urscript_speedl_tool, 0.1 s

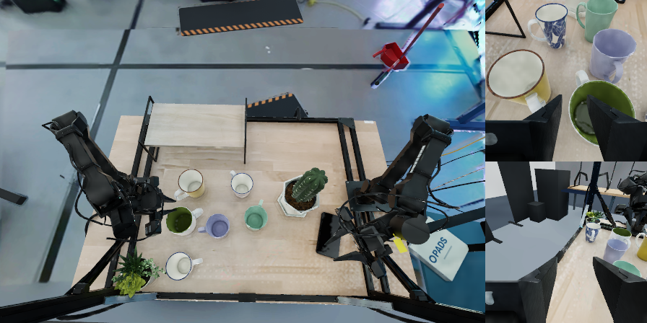R 248 664 31, -88 30 -37, -41 -6 91, 40. L -238 783 181, 71 69 16, 18 4 -98, 27. Camera 932, 0 91 41, 100 0 0

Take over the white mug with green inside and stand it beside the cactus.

speedl(in_tool([0.000, 0.000, 0.000, 0.00, 0.00, 0.00]), a=5) # right
rq_move(128) # right
speedl(in_tool([-0.020, 0.000, 0.017, 0.00, 0.00, 0.00]), a=5) # left
rq_move(166) # left
